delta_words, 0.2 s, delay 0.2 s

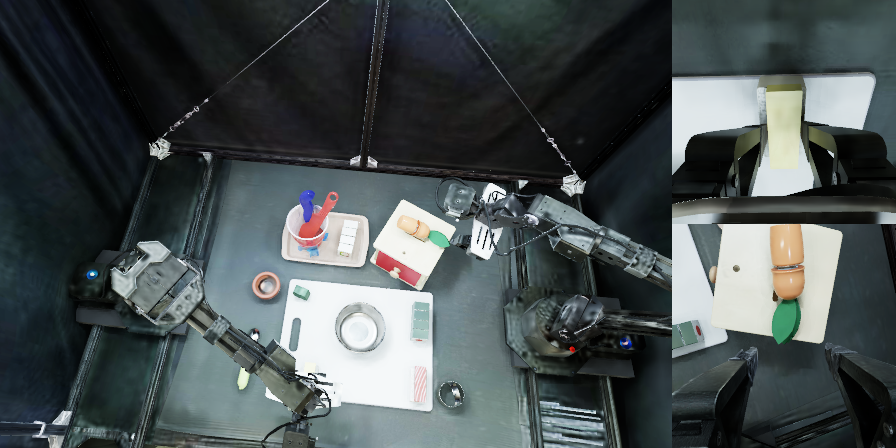R 276 841 400, -35 90 26, 35 -14 93, 52. L -47 1014 109, 0 98 19, -99 -2 11, 23. Camera 1056, 1 90 44, 100 -1 0

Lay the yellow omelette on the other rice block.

R right 0 tipaway 0 open 1 L left 2 down 5 away 2 tipaway 0 open 17
